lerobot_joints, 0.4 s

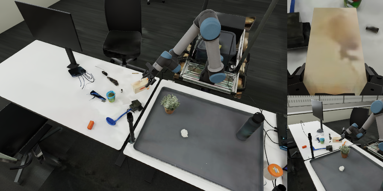R joints -252 -67 129 -191 -67 -27, 398 -465 105, 56 -41 -72, -60 -80 0, 65. Camera 1311 -62 1138, -59 -26 -77, -41 91 0
{"j1.pos": -251.6, "j2.pos": -66.9, "j3.pos": 129.5, "j4.pos": -190.7, "j5.pos": -66.8, "j6.pos": -26.9, "grip.pos": 77}

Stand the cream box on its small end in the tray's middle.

{"j1.pos": -240.1, "j2.pos": -87.2, "j3.pos": 122.0, "j4.pos": -152.3, "j5.pos": -78.2, "j6.pos": -21.0, "grip.pos": 30}
